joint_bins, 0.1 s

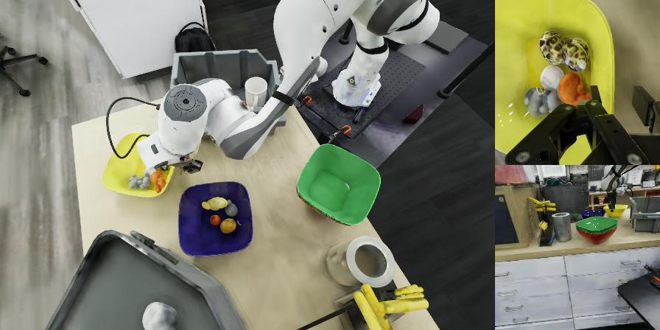R joints 6 43 -17 -80 -7 134 -36, 774 -141 80, 18 -30 -93, -52 78 -36, 38. Camera 818 226 703, -30 -32 -90, -73 69 0

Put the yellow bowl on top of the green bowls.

127 128 129 129 128 127 126 112
